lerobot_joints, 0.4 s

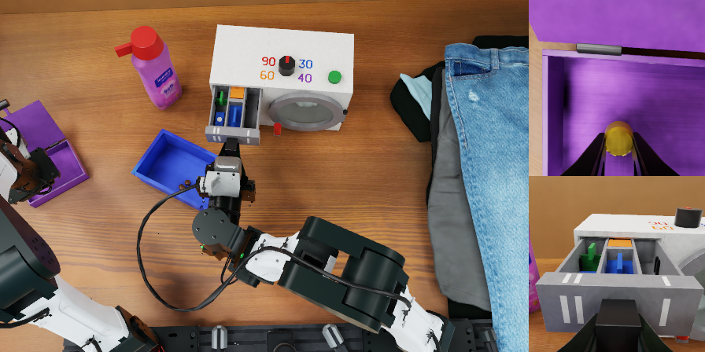R joints 64 126 56 66 70 3, 341 82 139, 99 -11 -1, -11 -99 1, 20. L joints 34 111 67 -30 -1 0, 327 482 24, 22 18 -96, 58 -82 -1, 17. Camera 28 28 894, 33 -1 -95, -2 -100 0
{"right_j1.pos": 64.1, "right_j2.pos": 125.7, "right_j3.pos": 56.3, "right_j4.pos": 66.0, "right_j5.pos": 69.6, "right_j6.pos": 2.8, "right_grip.pos": 22, "left_j1.pos": 34.2, "left_j2.pos": 111.0, "left_j3.pos": 67.2, "left_j4.pos": -29.9, "left_j5.pos": -1.3, "left_j6.pos": -0.1, "left_grip.pos": 18}

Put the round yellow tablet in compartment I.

{"right_j1.pos": 64.1, "right_j2.pos": 125.7, "right_j3.pos": 56.3, "right_j4.pos": 66.0, "right_j5.pos": 69.6, "right_j6.pos": 2.8, "right_grip.pos": 0, "left_j1.pos": 34.0, "left_j2.pos": 108.4, "left_j3.pos": 70.6, "left_j4.pos": -36.0, "left_j5.pos": -1.1, "left_j6.pos": -0.1, "left_grip.pos": 13}
